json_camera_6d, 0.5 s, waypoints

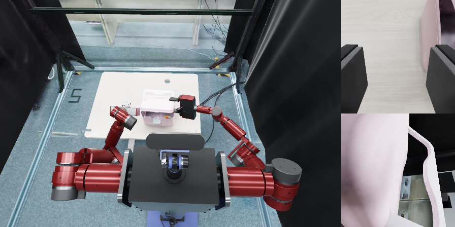R 12 -54 1208, -90 -16 39, -13 -78 -62, 77. L -249 -19 1192, 5 -4 100, 100 8 -5, 37. Camera 1209, 0 -52 -85
{"right": {"position": [0.012, -0.054, 1.208], "rotation": [-0.405, 0.610, -0.681, -0.130, -0.776, -0.617], "gripper": 0.077}, "left": {"position": [-0.249, -0.019, 1.192], "rotation": [0.077, -0.996, -0.048, 0.996, 0.079, -0.051], "gripper": 0.037}}

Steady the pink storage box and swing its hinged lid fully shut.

{"right": {"position": [0.009, -0.032, 1.217], "rotation": [-0.375, 0.754, -0.540, -0.297, -0.649, -0.700], "gripper": 0.076}, "left": {"position": [-0.252, -0.024, 1.183], "rotation": [0.077, -0.996, -0.046, 0.995, 0.080, -0.059], "gripper": 0.038}}
